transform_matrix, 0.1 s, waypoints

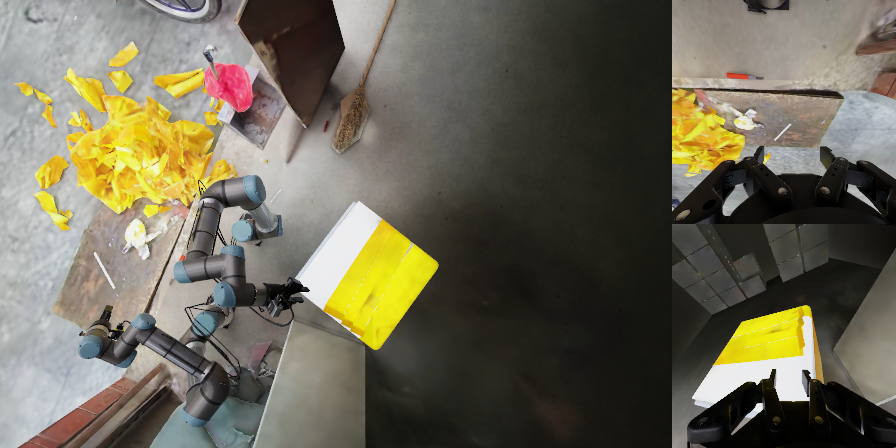R -426 -151 894, -72 -15 -68, 13 93 -35, 44. L 375 314 612, 46 2 -89, -2 100 1, 88. Camera -464 -387 2109, 1 -4 -100, -94 -35 0
right matrix: -0.683 0.133 -0.718 -0.426 0.341 0.928 -0.151 -0.151 0.647 -0.348 -0.679 0.894; gripper: 0.044
left matrix: -0.889 -0.023 0.456 0.375 -0.015 1.000 0.022 0.314 -0.457 0.013 -0.890 0.612; gripper: 0.088

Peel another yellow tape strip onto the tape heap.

right matrix: -0.659 0.177 -0.731 -0.433 0.392 0.910 -0.133 -0.126 0.642 -0.374 -0.669 0.891
